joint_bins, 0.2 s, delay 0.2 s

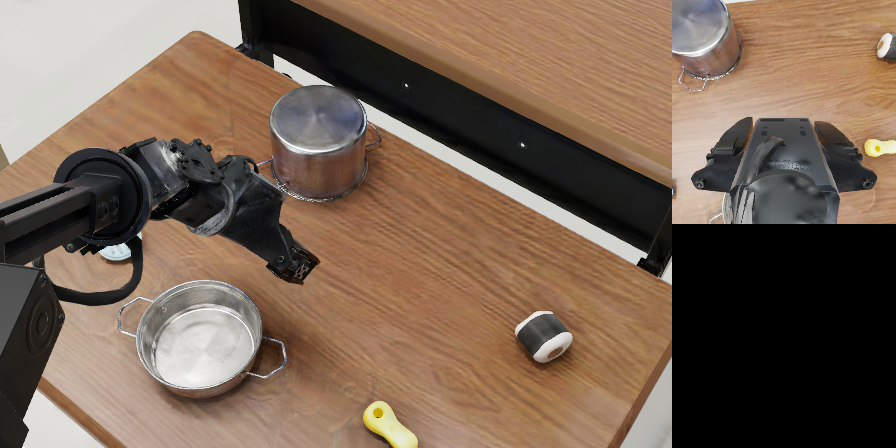R joints 28 -2 39 -41 33 69, 295 96 102, 51 -14 -85, -18 -98 5, 52. Camera 26 -165 610, 49 37 -79, 61 -80 0

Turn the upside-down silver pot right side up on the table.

141 151 114 79 140 188 255
